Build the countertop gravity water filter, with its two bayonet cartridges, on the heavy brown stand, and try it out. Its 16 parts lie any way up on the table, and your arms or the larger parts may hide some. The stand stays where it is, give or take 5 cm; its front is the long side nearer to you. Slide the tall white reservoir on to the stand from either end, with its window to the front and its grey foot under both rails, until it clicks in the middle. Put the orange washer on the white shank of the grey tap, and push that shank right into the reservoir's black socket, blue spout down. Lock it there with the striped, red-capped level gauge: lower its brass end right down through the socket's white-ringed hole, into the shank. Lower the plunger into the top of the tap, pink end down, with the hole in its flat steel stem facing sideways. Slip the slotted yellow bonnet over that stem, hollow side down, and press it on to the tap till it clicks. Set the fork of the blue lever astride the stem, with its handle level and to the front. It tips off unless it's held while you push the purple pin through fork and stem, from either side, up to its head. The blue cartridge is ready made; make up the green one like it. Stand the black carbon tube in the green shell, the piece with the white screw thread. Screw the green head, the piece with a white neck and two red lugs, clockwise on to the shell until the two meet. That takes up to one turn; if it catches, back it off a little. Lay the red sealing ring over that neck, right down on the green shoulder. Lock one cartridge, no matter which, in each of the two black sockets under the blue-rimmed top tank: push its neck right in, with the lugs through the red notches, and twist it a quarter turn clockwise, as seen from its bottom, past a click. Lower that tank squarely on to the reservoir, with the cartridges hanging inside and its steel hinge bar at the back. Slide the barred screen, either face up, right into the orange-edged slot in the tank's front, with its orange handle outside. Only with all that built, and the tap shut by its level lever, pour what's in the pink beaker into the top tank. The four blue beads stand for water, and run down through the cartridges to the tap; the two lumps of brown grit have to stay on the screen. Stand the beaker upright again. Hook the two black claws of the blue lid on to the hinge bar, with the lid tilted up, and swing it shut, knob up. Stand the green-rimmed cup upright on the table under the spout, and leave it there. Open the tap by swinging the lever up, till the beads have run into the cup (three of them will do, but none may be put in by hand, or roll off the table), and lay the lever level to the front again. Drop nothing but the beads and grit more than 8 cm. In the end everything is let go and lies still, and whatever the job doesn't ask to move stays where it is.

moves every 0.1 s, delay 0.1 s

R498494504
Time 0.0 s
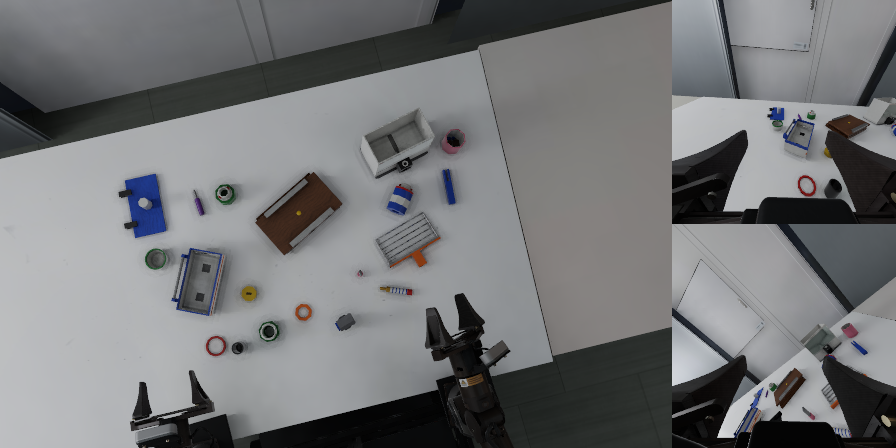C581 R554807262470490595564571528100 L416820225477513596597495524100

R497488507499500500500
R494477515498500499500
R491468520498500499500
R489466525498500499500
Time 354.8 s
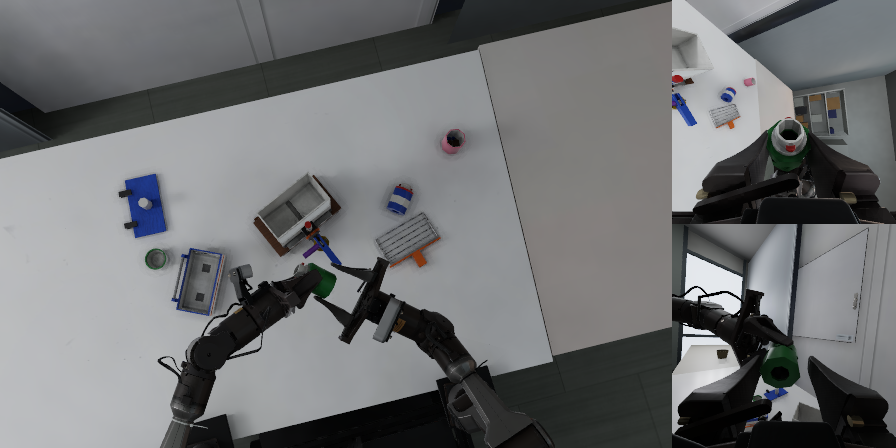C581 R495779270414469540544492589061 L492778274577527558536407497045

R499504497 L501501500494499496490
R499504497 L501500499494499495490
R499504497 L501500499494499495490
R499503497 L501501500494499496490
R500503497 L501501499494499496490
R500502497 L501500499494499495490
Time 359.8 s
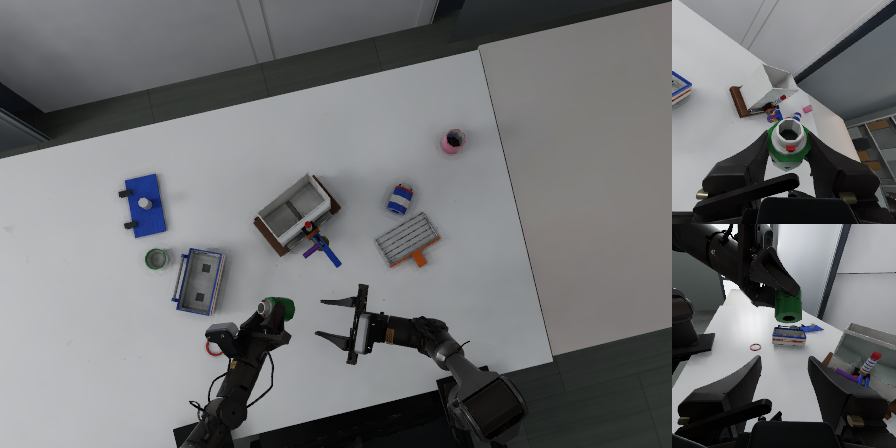C581 R492832254403519516515493599061 L470816260532542585573432506045

R494531494496497493500 L492528491498496505490
R494532494496497492500 L493528492498497506490
R492535493496496491500 L494531491498497508490
R490541492496495490500 L493535490498497511490
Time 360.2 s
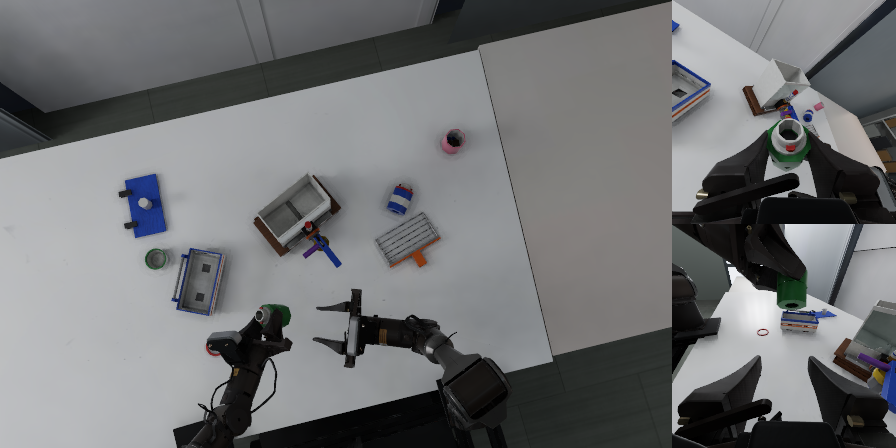C581 R490844250405529510509496599061 L467823257526544586580440506045

R492530496497497493500 L494528492498497507490
R492530496497496491500 L492530491498498509490
R491534495495494488500 L492534490498498511490
R492530495495494489500 L493531491498498510490
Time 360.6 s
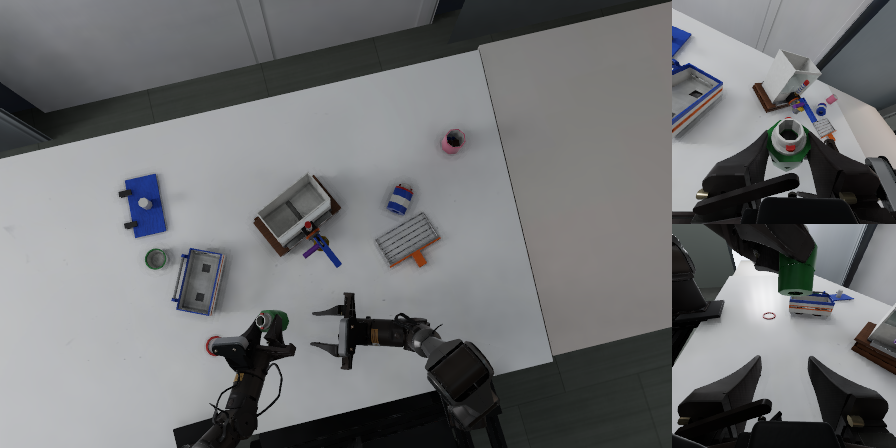C581 R488855248408540504504499600061 L466831254521548586588453505045

R496519496496496493500 L493532491499499512490
R498508498498498497500 L492535490500500515490
R498503499 L491538489500501518490
R497502500 L492537489500502519490
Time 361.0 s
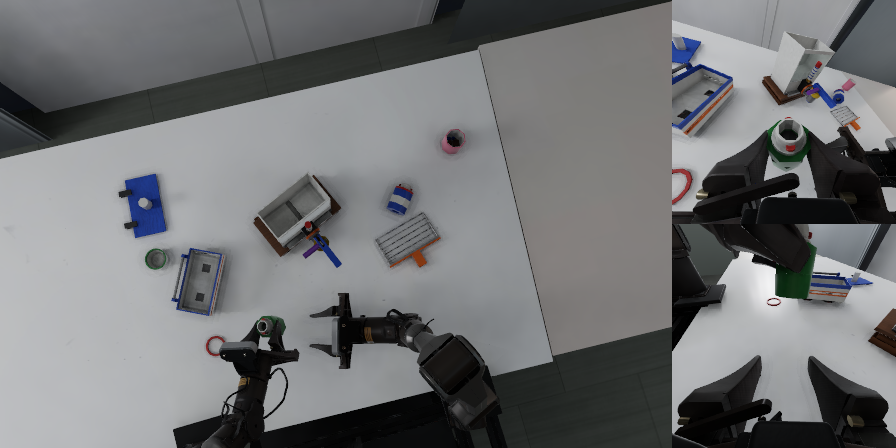C581 R487861247412547498499501600061 L464841251513551585596470503045

R497501500 L493534491501503518490
R497501500 L494532493501503518490
R497501501 L495522495501501511490
R498501501 L496519497501500506490
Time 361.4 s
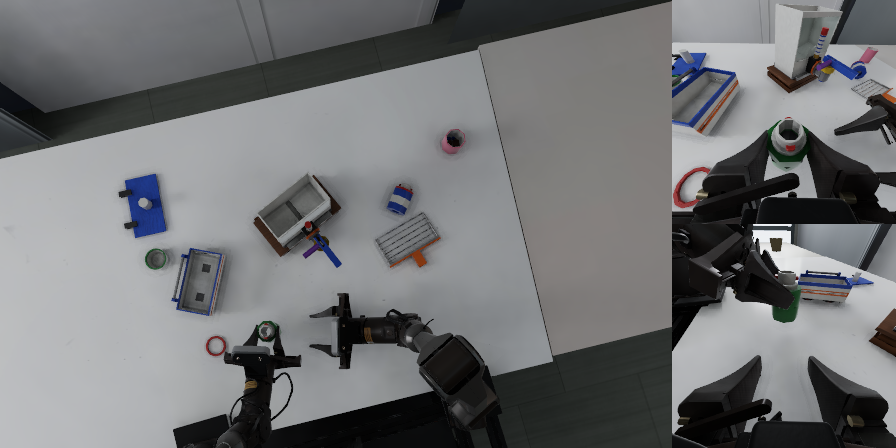C581 R487861247412547498499501600061 L463852249506553585600494496045

R498501501 L496518497501499503490
R498501500 L496516497
R498501500 L496515497500497498490
R498501500 L496514498500497496490
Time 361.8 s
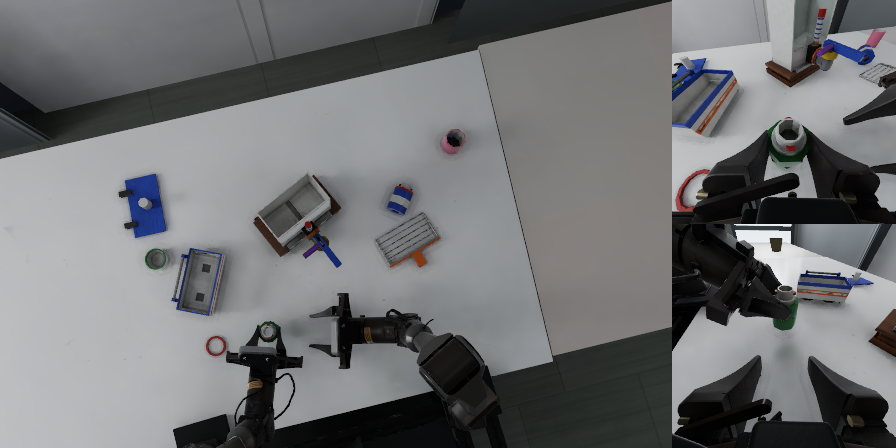C581 R487861247412547498498501600061 L463856249504552585600503494045

R498501501 L496513498500497496490
R498501501 L496512497500497495490
R498501501 L495511497500497495490
R498501500 L495509497500496495490
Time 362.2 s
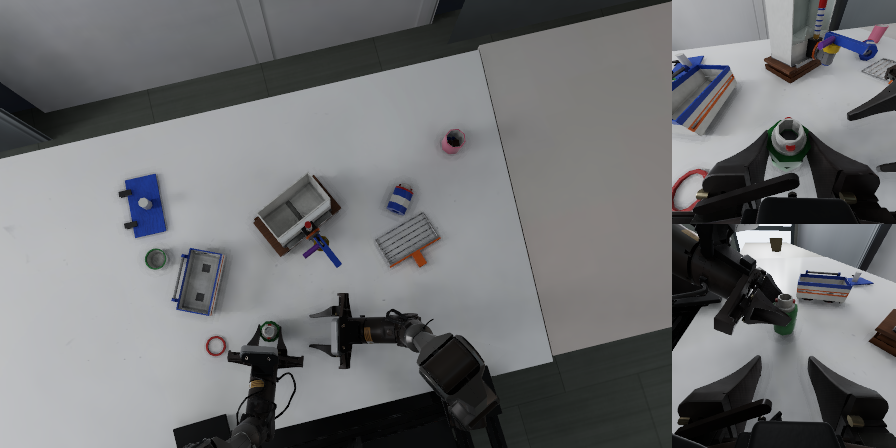C581 R487861247412547498498501600061 L463859249504552585600504493045

R498501500 L495508497500496496490
R498501500 L496508498500496496490
R498501500 L496508498500497495490
R498501500 L496506498500497495490
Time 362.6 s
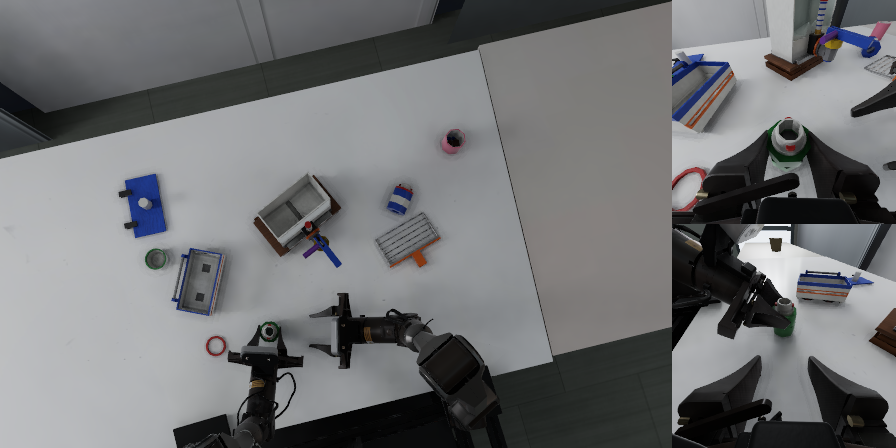C581 R487861247412547498499501600061 L463861249503552585600505494045

R498501500 L496504498500497495490
L495503497500496495490
L495504497499496495490
L494504497499496496490
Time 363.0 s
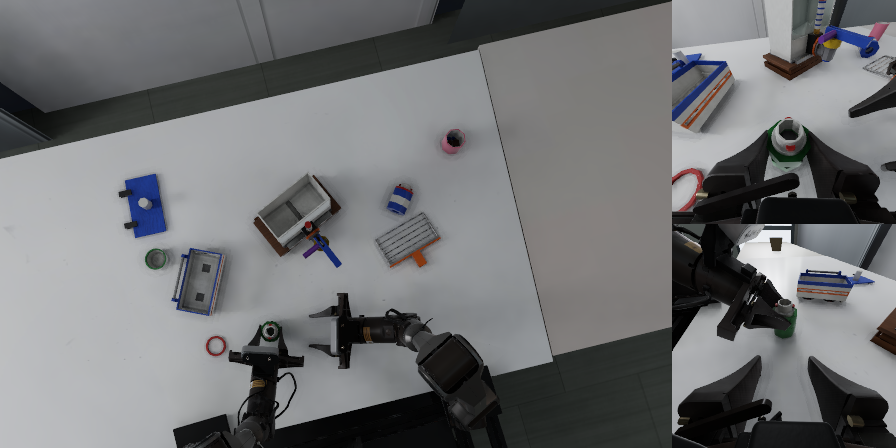C581 R487861247412548498499502600061 L463862249504552585600504493045

L495504497499496496490
L495504497499496496490
L495504497499496496490
L495504497499496495490
L495504497499496495490
L495504497499496496490
L495504497499497496490
L495504497499497496490
L495504497499496495514
L495504497499496496514
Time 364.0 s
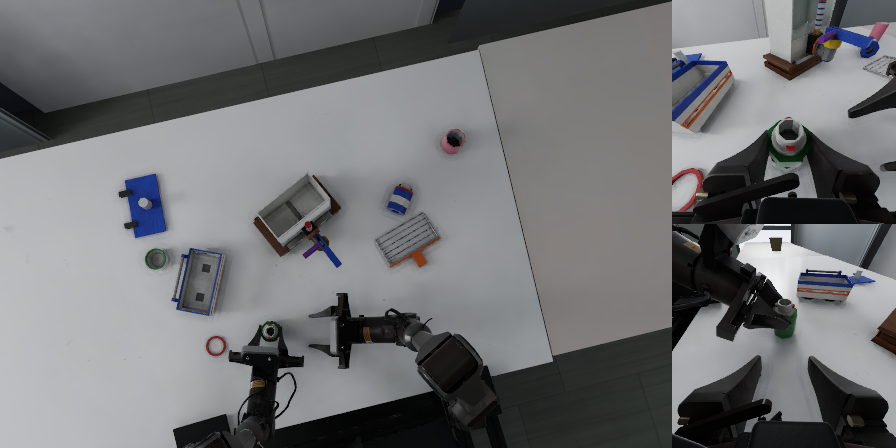C581 R486861247412548498499502600061 L463862249504552585600504493047

L495504497499496496509
L495504497499497496500
L495504497499497495500
L495504497499496495500
L494501492499496496500
L494497486499496496500
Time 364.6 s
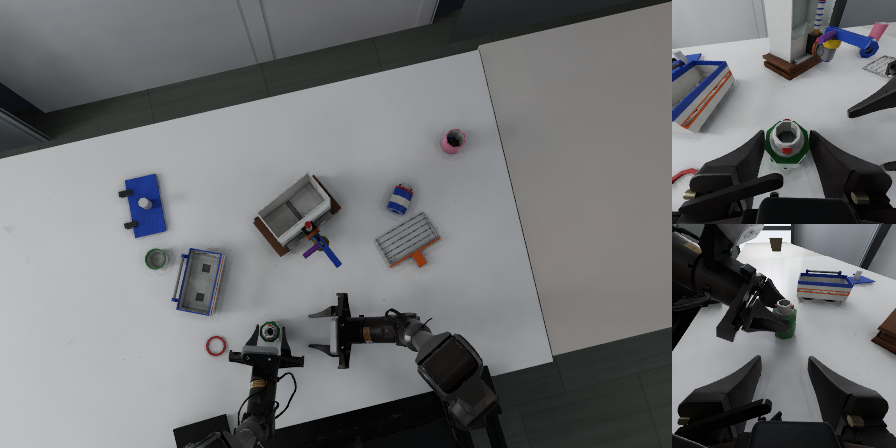C581 R486861247412547498499502600061 L464862249504552585600504493058

L493490474499496494500
L491485465498496493500
L489488469494496487500
L487494478490496482500
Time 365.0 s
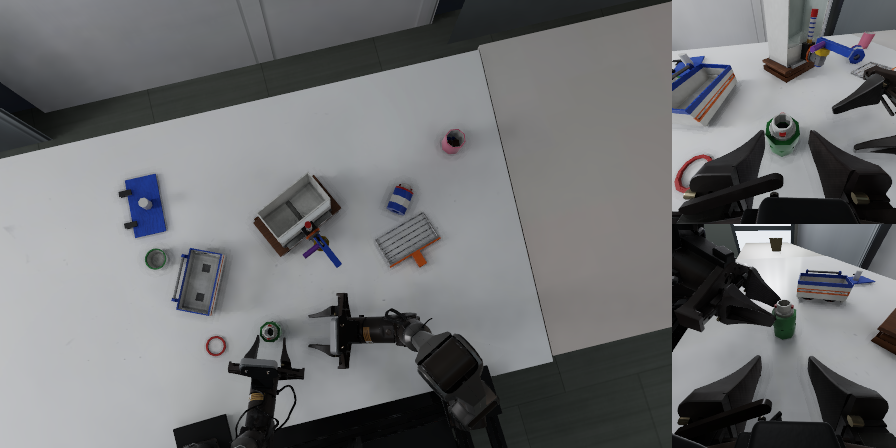C581 R486861247412547498499502600061 L464856242507551586600500492058

L486500484487495478500
L487502487487494476500
L486503489487492475500
L485502491487491475500
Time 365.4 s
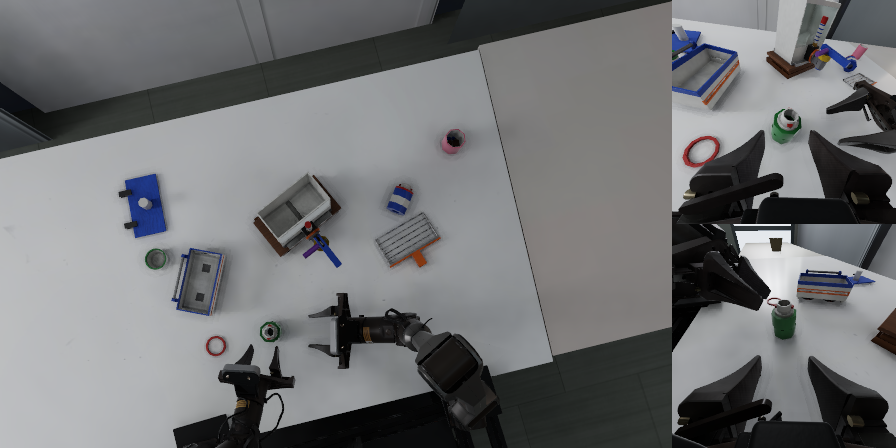C581 R486861247412547498499502600061 L461853238515556581598480496058

L484502491486490476513
L483503491486489477513
L481504492485487478506
L480505492484486479500
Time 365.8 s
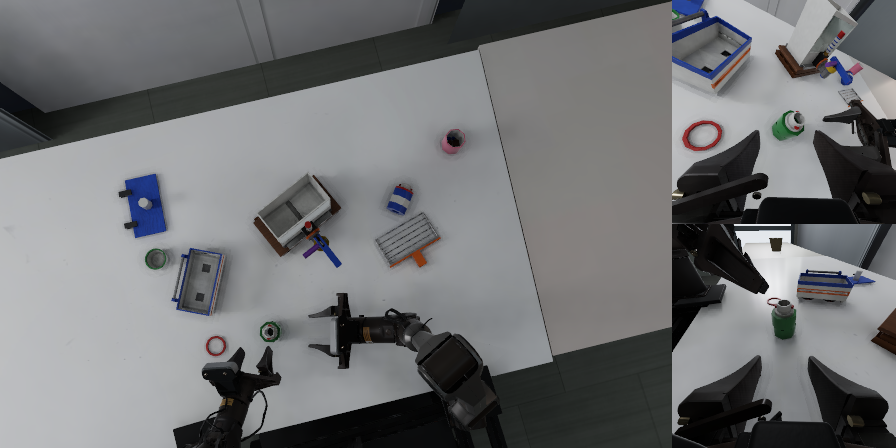C581 R486861247412547498499502600061 L456850237522560577590457508070

L478505492483485481500
L477504494482484482500
L477503496481483485500
L476502498479483487500
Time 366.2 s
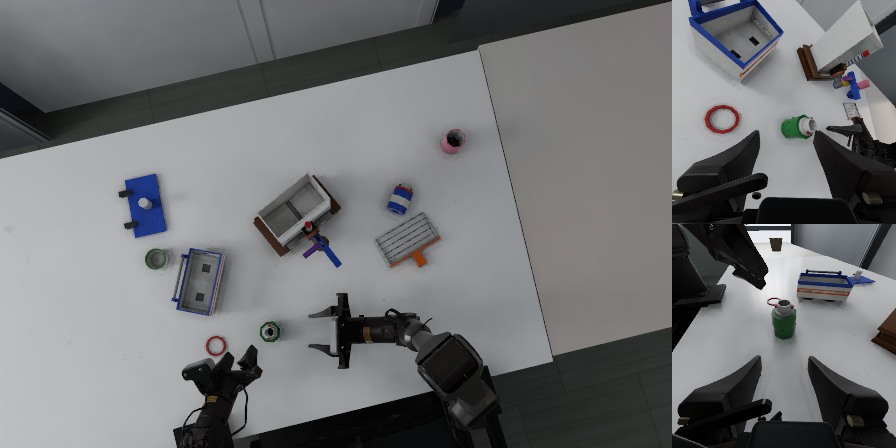C581 R486861247412547498499502600061 L448850236521568571579446528070

L477503498477485490500
L479504497476487493500
L481507496474488496500
L480510496472488498500
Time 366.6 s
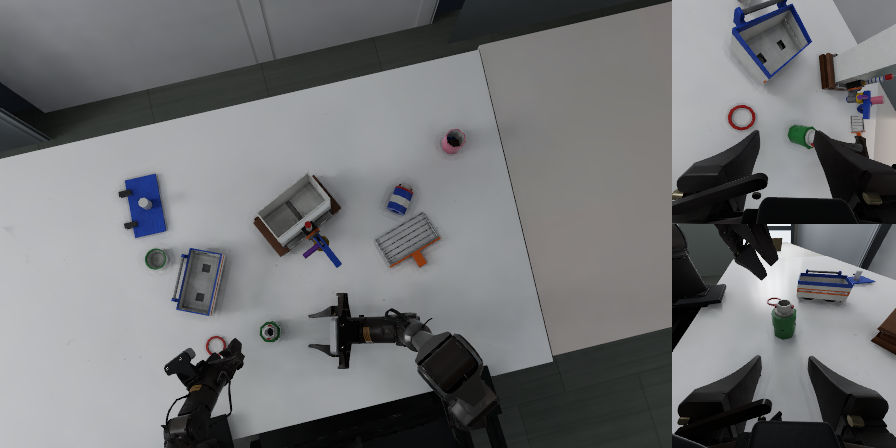C581 R486861247412547498499502600061 L440847238518579559571448547070

L481512495471489500500
L482512494472490501500
L484513494472491503500
L485514493472492504500
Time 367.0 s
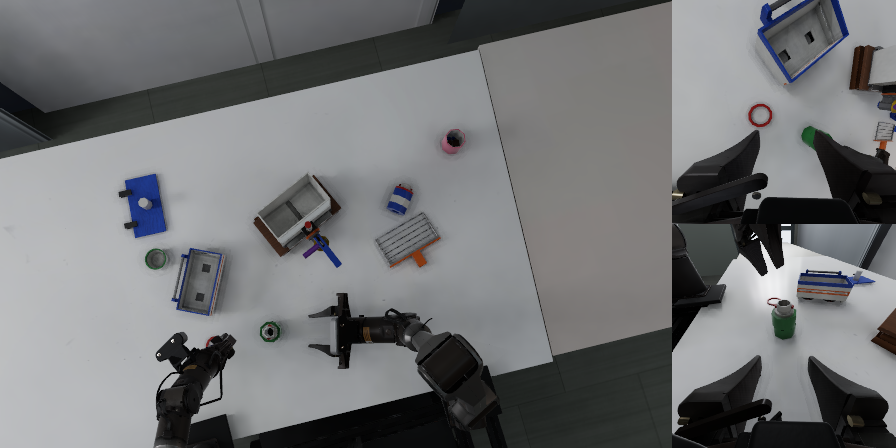C581 R486861247412547498499502600061 L435849239513592536571466562070

L487515493473492506500
L489516492473493508500
L492517492479493506500
L495516491486493504500
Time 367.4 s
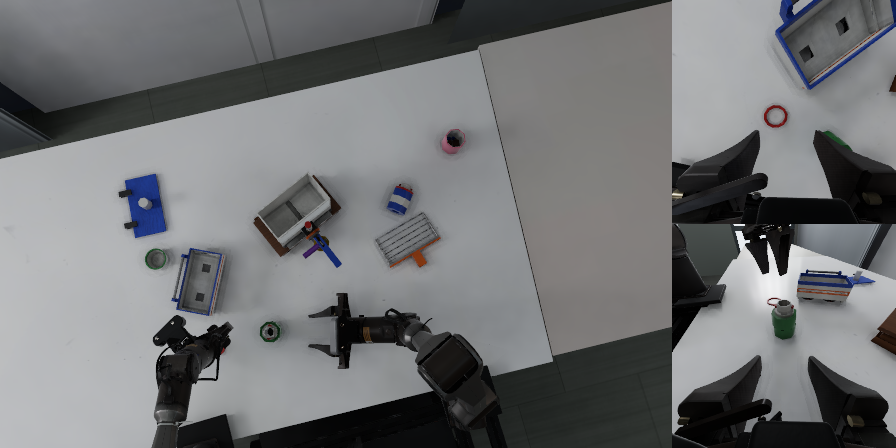C581 R486861247412547498499502600061 L431852239505599512572488568070

L497515491490493502500
L499514493492493502500
L499514494493493502500
L499514494493493502500
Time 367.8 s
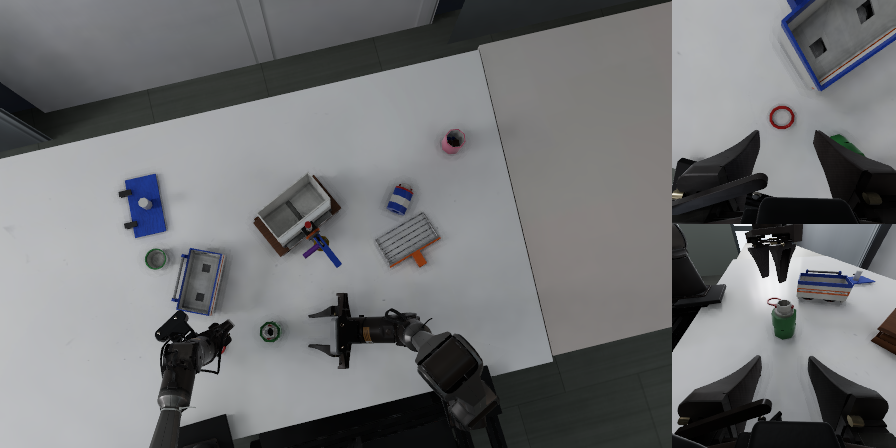C581 R486861247412547498499502600061 L431855239502600505573495568070

L498511495495492502500
L499508495496492501500
L499506495496492501500
L499506495497493501500
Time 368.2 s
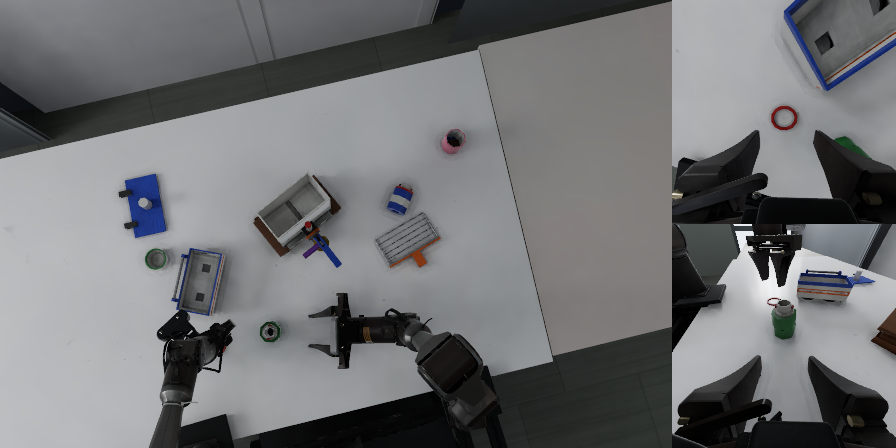C581 R486861247412547498499502600061 L430857238501600502573498568070

L499505495497493501500
L499505495497492500500
L499505495497492500500
L499505495497492500500
L499505495497493501500
L499505495497493501500
L499505496497493500500
L499505496497494500500
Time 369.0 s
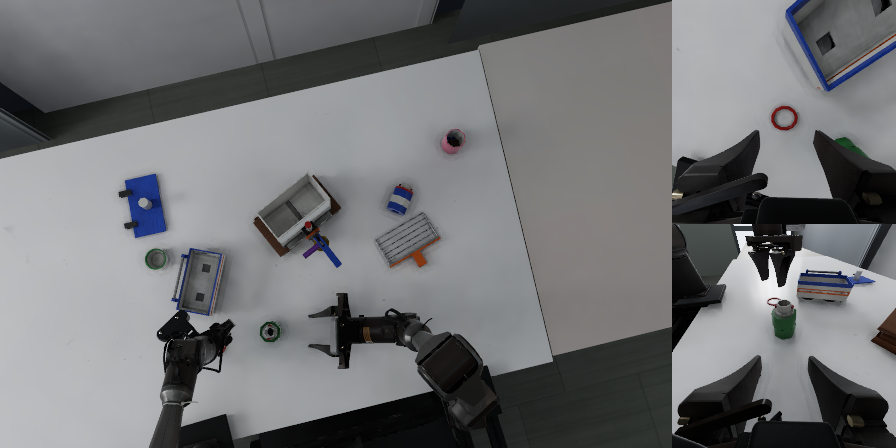C581 R486861247412547498499502600061 L430857238501600502572498569070

L499505496497494500500
L499504496497494500500
L500504496497494501500
L500504496498495501500
L499503497498494500500
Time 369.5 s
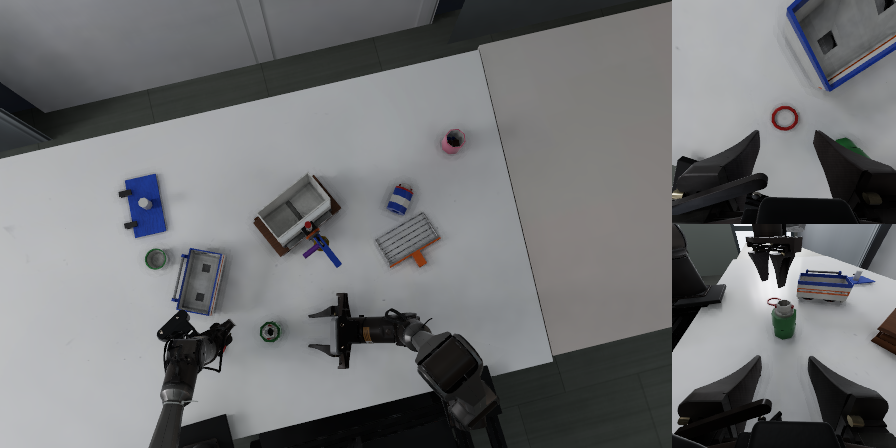C581 R486861247412547498499502600061 L430858238501600501572499569070

L499503496498494500500
L499503496498495500500
L499503496498495500500
L499504496498495500500
L500504496498495501500
L500503496497495501500
L498514497498498500500
L497522498498502501500
L497527498498504501500
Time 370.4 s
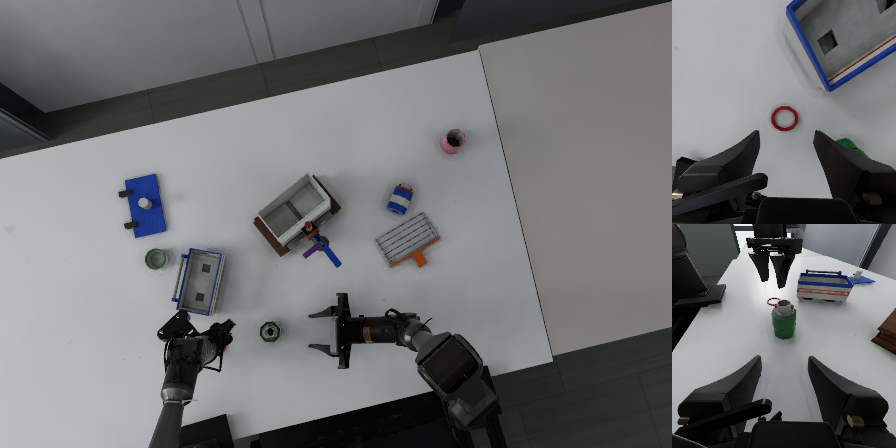C581 R486861247412547498499502600061 L430859238501600501573499568070

L498526496
L498523494
L499519494498496500500
L499517494498496500500
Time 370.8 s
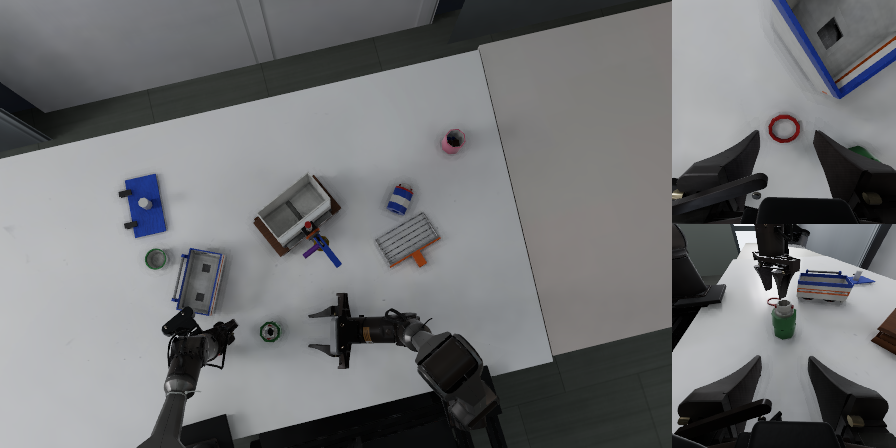C581 R486861247412547498499502600061 L430865239500600501577499563070

L499513494497496500500
L500512493497496500500
L500513493497495500500
L500514493497495500500
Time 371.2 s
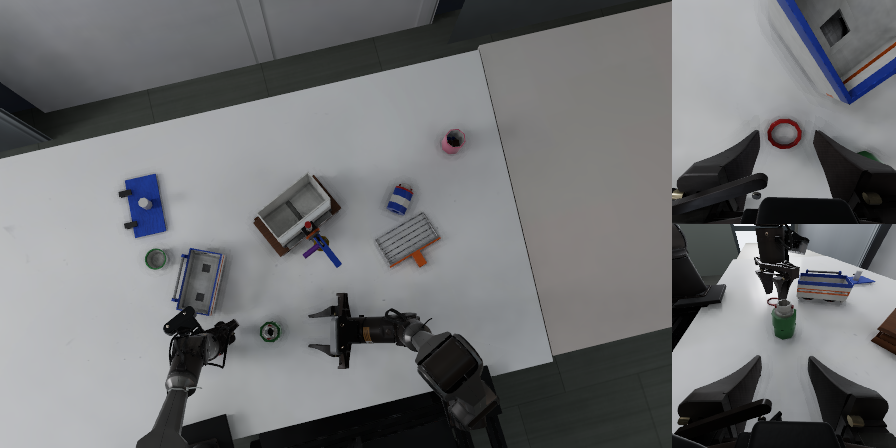C581 R486861247412547498499502600061 L430868239500600501578499563070

L500514493497495500500
L500511492498495500500
L500508492498494500500
L499506492497494500500
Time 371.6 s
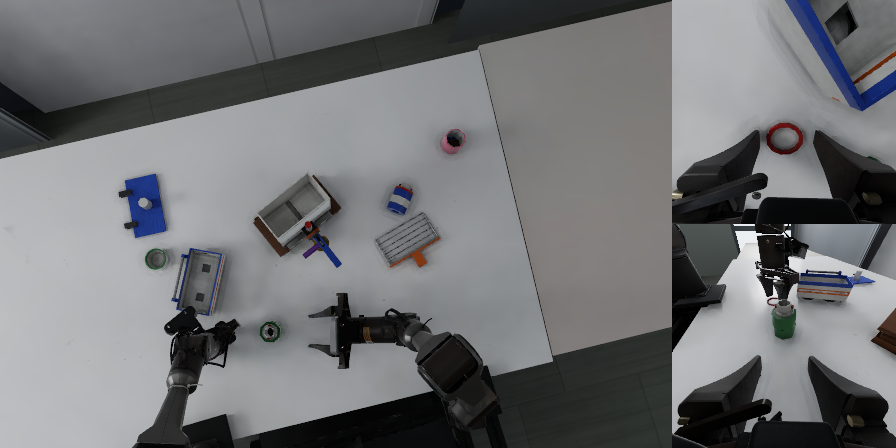C581 R486861247412547498499502600061 L430870239500600501578499563070

L499506493497494500500
L500506493497495500500
L500506493497495500500
L500505493497495500500
L499506493497494500500
L499506493497494500500
L500505493497494500500
L500506493497495500500
L500506493497495500500
L499506493497495500500
L499507491497494500500
L499508490497494500500
L500508490497495500500
L500507491497495500500
L499507491497494500500
L499508491497494500500
L499508490497494500500
L500507490497495500500
L500507490497495500500
L500508490497495500500
L499508491497494500500
L499507491497494500500
L499507490497494500500
L499507490497495500500
L500508491497495500500
L500509489497495500500
L500510488497495500500
L499509488497494500500
L499509489497494500500
L499510489497494500500
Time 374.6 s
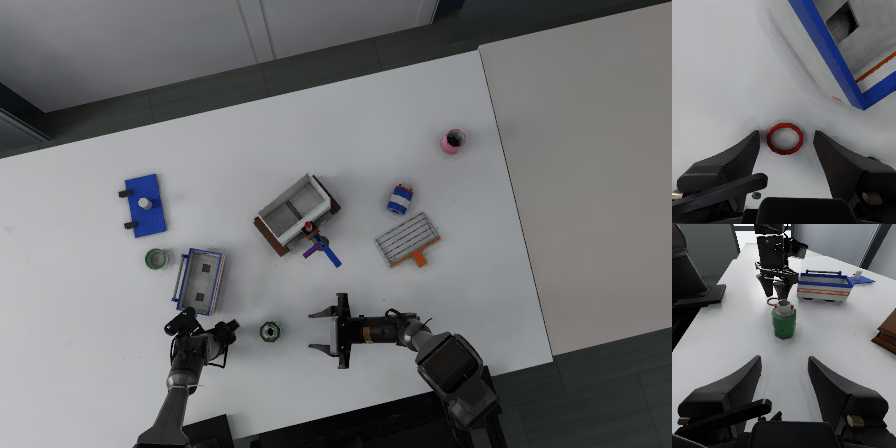C581 R486861247412547498499502600061 L430870239500600502578499563070

L500509488497495500500
L499509488497495500500
L499510489497494500500
L499510488496494500500
L500510488496494500500
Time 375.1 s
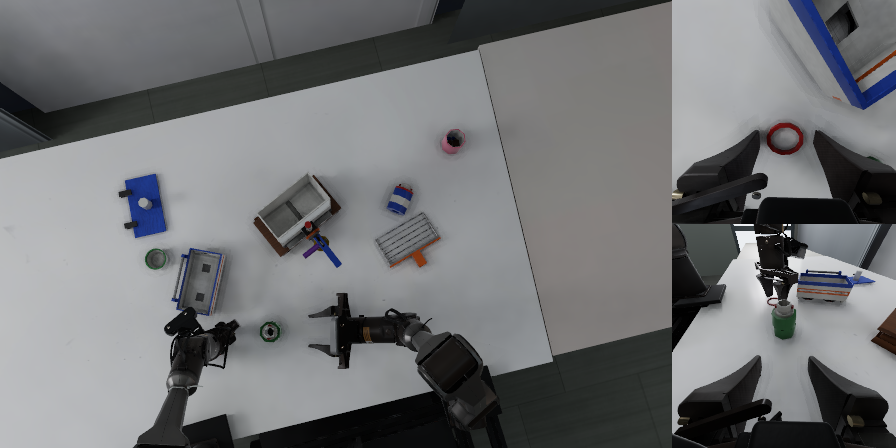C581 R486861247412547498499502600061 L430870239500600502578499563070

L500510489496495500500
L499510489496495500500
L499509488496495500500
L499510488496494500500
L500510489496494500500
L500509489496494500495
L499510488496495500495
L499510489496495500492
L500509490497494499492
L501509490497494499492
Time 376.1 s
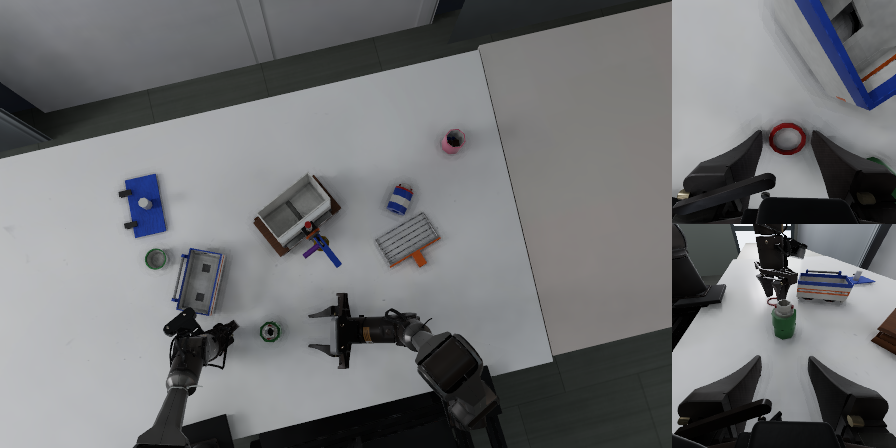C581 R486861247412547498499502600061 L429870239499600502578499563062

L502509491497495499492
L503509491497495499492
L503509492497495499492
L503509492497494499492
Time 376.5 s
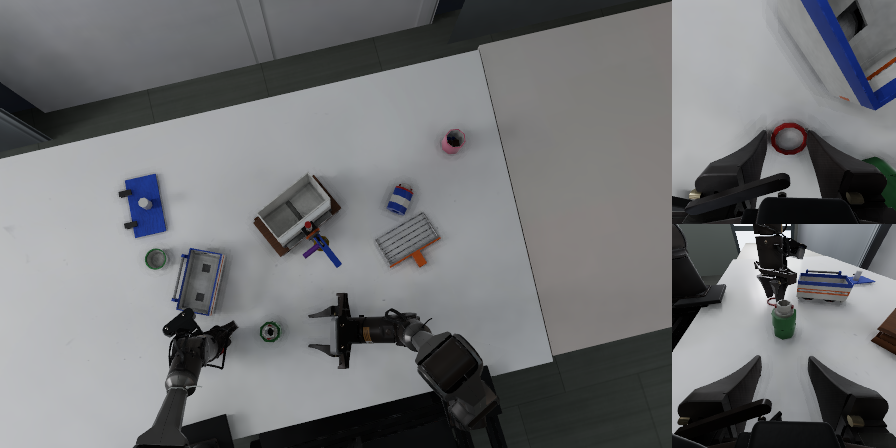C581 R486861247412547498499502600061 L429870238499600501578500562051

L503509492497494499492
L503509492498494499492
L503509492498494499492
L503509492497494499495
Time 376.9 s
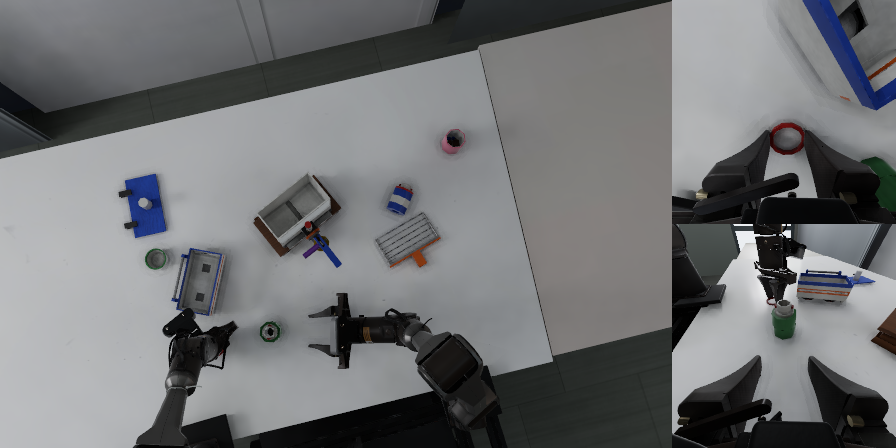C581 R486861247412547498499502600061 L429870238499600501578500562045

L503509492497494499495
L503509492498494499506
L503509492498494499500
L503509492497494499500
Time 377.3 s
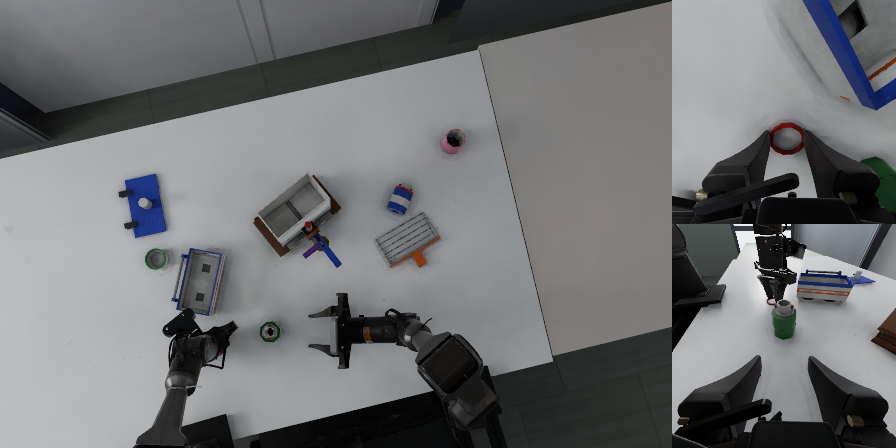C581 R486861247412547498499502600061 L429870238499600501578500562045

L503509492497494499500
L503509492498494499500
L503509492498494499500
L503509492497494499500
L503509492497494499500
L503509492498494499500
L503509492498494499500
L503509492497494499500
L503509492497494499500
L503509492498494499500
L503503492498494499500
L503497492497494499500
L505480493497495499500
L507464493497497500500
L520454499498500500500
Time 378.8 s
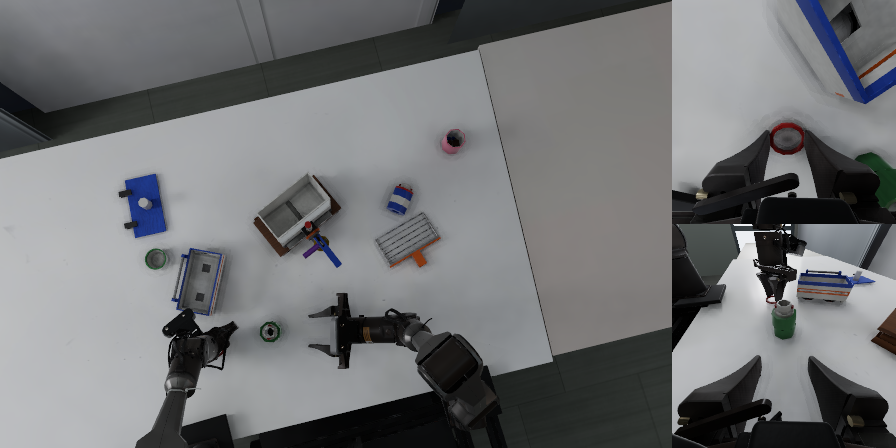C581 R486861247412547498499502600061 L429867238500600501578499562045

L532453503498503500500
L538462504498503500500
L537471503497502501500
L535477503497501501500
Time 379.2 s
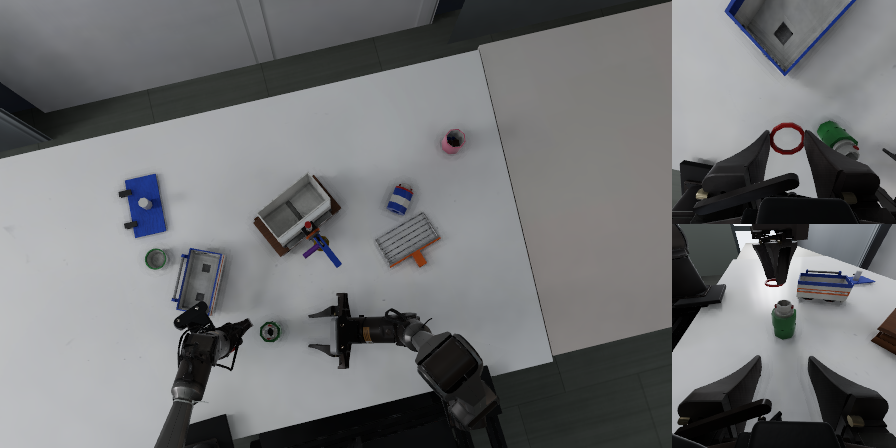C581 R486861247412547498499502600061 L440852242501600502584498555045

L535483504497501501500
L534488505497501501500
L531493504497501502500
L518497500497499502500
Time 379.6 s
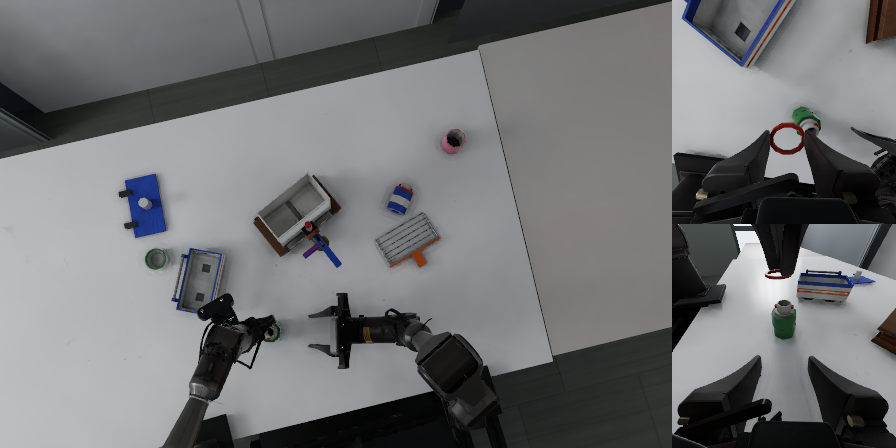C581 R486861247412547498499502600061 L453845245502600503588497547045

L514503500497498502500
L513507500497498502500
L514509500497498502500
L512508500497498502500
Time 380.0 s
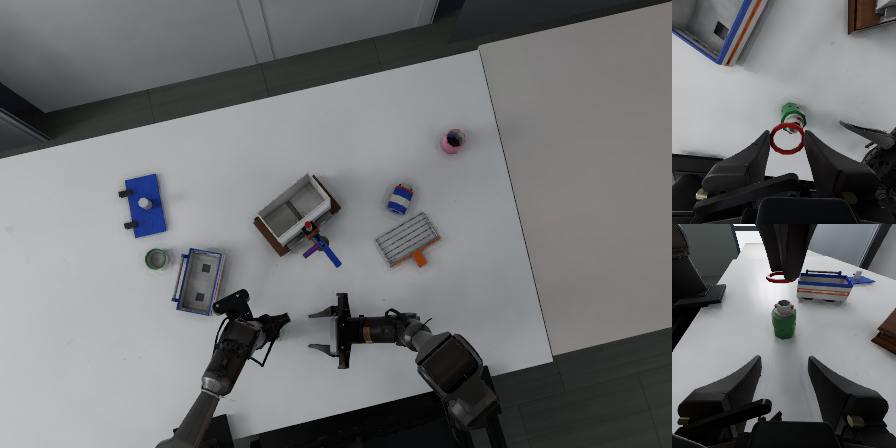C581 R486861247412547498499502600061 L459845246502600502590497543045

L507510500498497502500
L503511499498496502500
L500512499498495502500
L500513499499495501500
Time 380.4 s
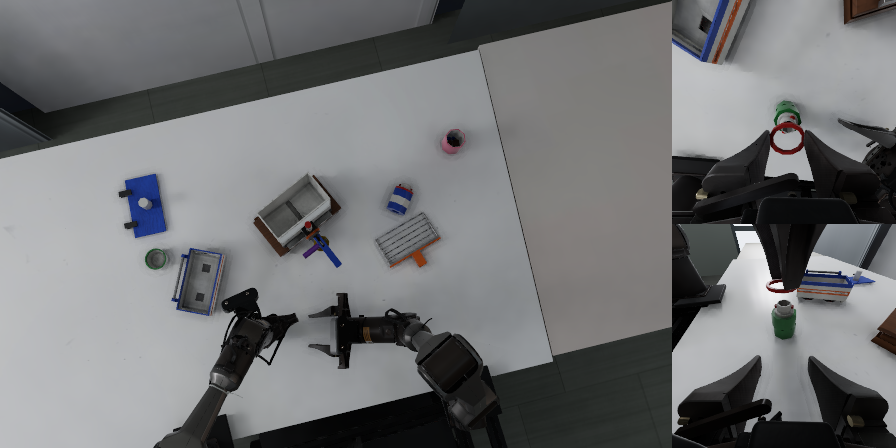C581 R486861247412547498499502600061 L462847247501600501592499540045

L500514499499495501500
L499514498499496501500
L499512496498496502500
L498509495498495502500
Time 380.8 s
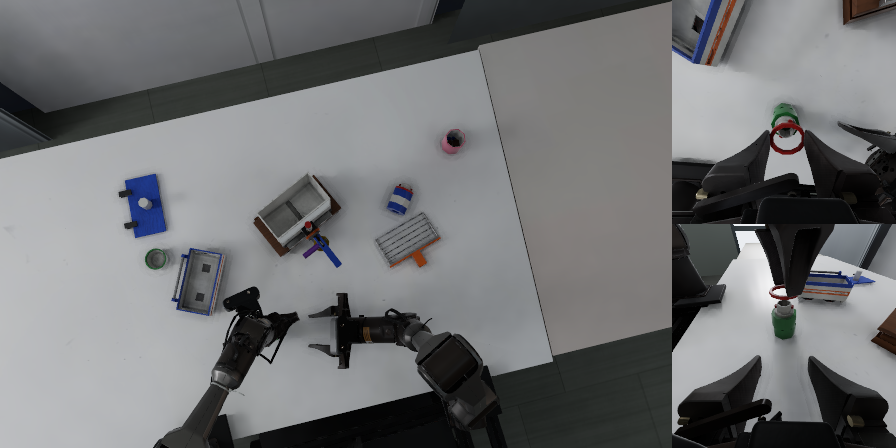C581 R486861247412547498499502600061 L463849247502600502592498540045

L498508495498495502500
L497507496498495502500
L497507496498495502500
L498507496498495502500
L498507496498495501500
L497507496498495501500
L497507496498495502500
L497507496497495502500
L497507495497494501500
L497506496498495501500
L497506496498495501500
L497506496498495502500
L498506495498495501500
L497506496498494501500
L497506496498495501500
L497506496498495501500
L497506496498495501500
L497508496498495501500
L497510496498495501500
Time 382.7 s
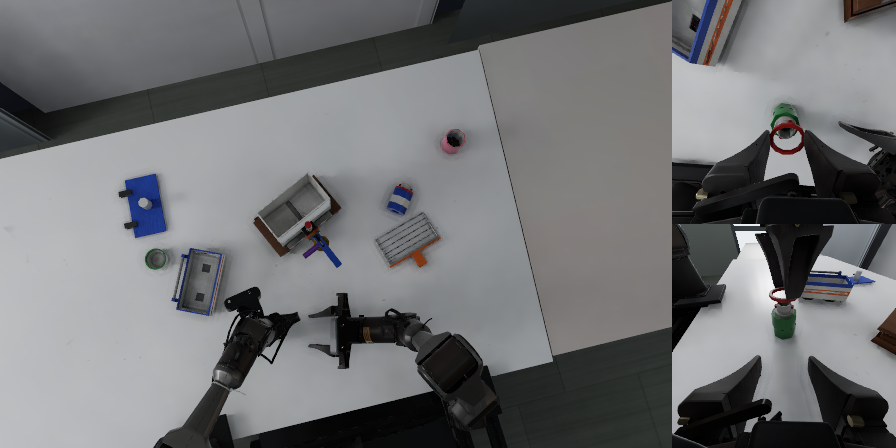C581 R486861247412547498499502600061 L463850247501600501592498540045

L498511497499495501500
L498511498499496501500
L498511498499496501500
L497511498499496501500
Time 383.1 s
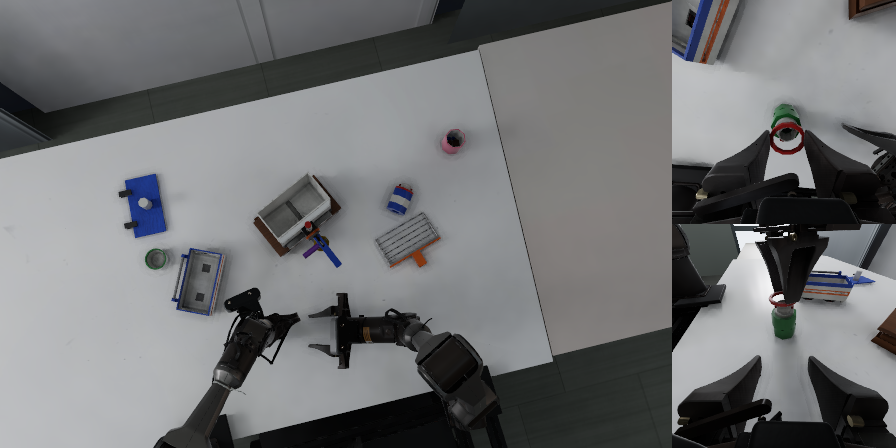C581 R486861247412547498499502600061 L462851247501600502592498540045

L497509498499496501500
L497507498499496501500
L497506498499496501500
L497505498498496501500
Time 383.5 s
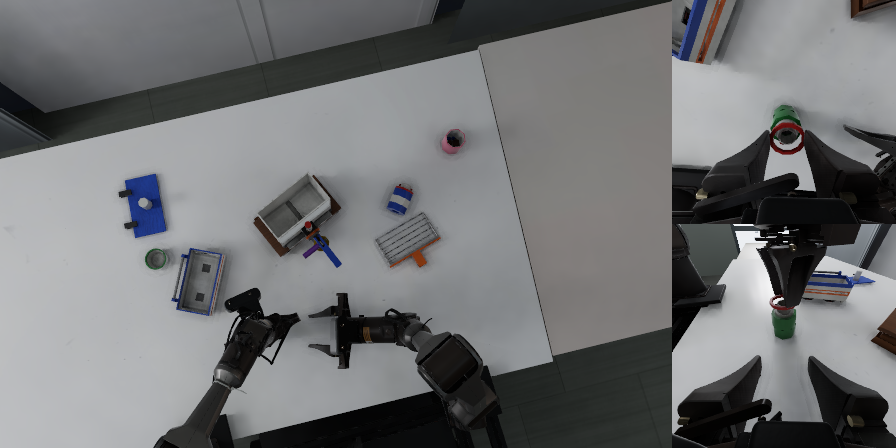C581 R486861247412547498499502600061 L462853247501600502592498540045

L498505498498496501500
L498505497498497501500
L498504497499497501500
L498504498499497501500
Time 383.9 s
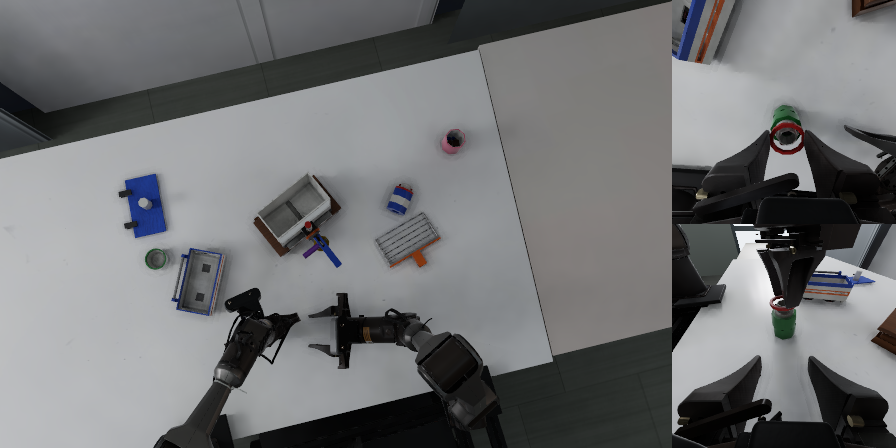C581 R486861247412547498499502600061 L462853247501600502592498540045

L498504498499496501500
L498504498499496501500
L498504498499496501500
L497504498499496501500
L497504498499496501500
L498503498499497501500
L498503498
L498503498
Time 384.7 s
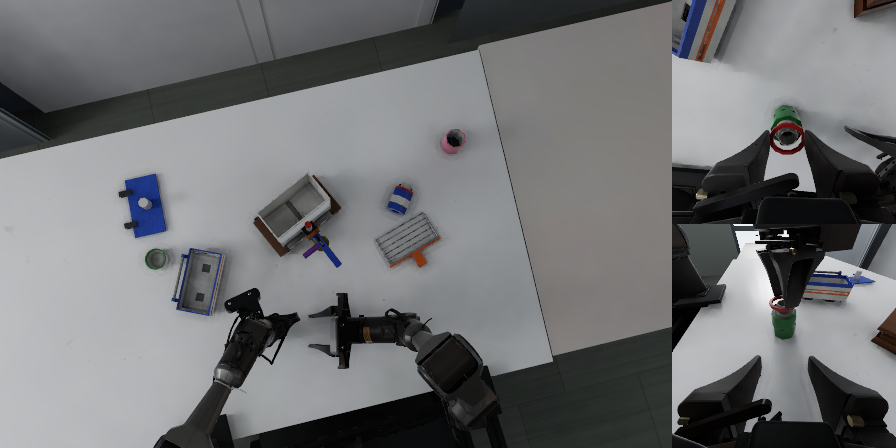C581 R486861247412547498499502600061 L462853247501600502591498541045

L498503498
L498503498
L498505499
L498507500
L499507501
L500508501499500500500
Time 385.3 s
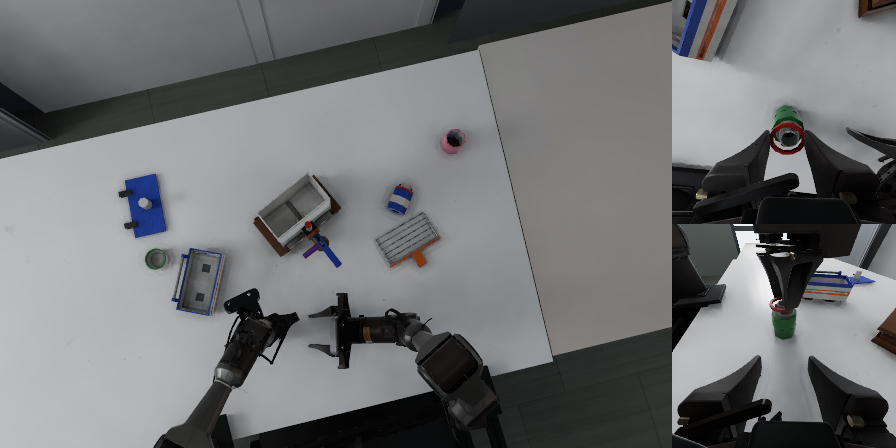C581 R486861247412547498499502600061 L462854247501600502590499543045

L500508500
L499507499
L499508498
L499508497
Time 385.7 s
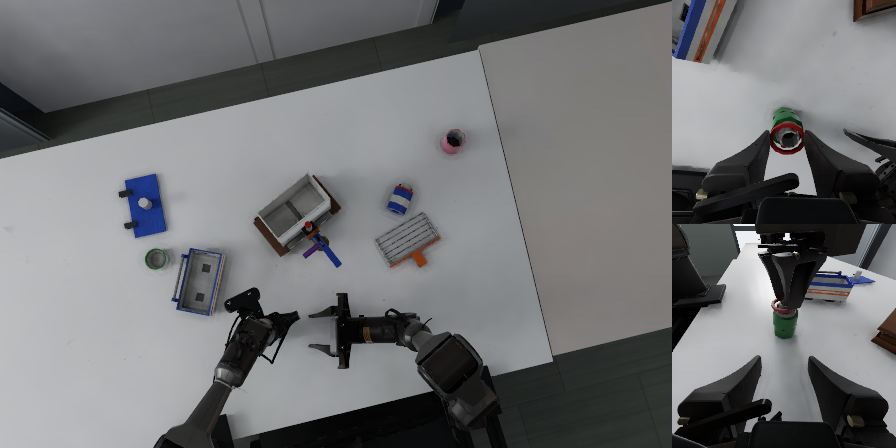C581 R486861247412547498499502600061 L462854248501600503590497543045

L499507497497500501500
L499507496497500501500
L499507496497500501500
L499508496497500501500
L499508497497500501500
L499507497497500501500
L499507496497500501500
L499508496497500501500
L499508496497500501500
L499505497497500501500
L499502497497500501500
L499500497497500501500
L499498498497500501500
L499498498497500501500
L500497499
L501497500
